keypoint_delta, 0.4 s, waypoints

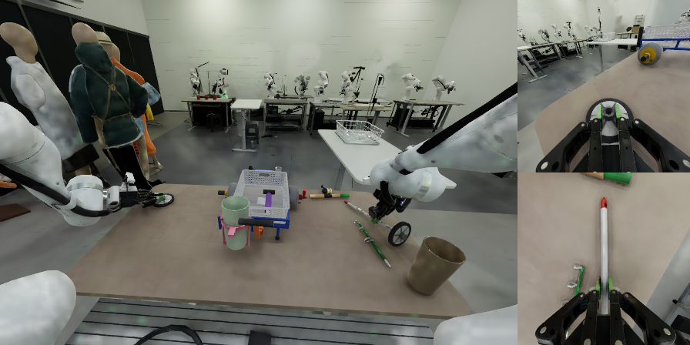R 492 540 607, -6 98 17, 94 0 34, 13. L -462 542 756, 75 31 58, 61 0 -79, 26. Camera 571, 1 47 88, 100 -1 0

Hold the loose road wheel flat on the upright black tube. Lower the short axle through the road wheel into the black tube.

R497463502510499506486500497 L502460501484500521515500480
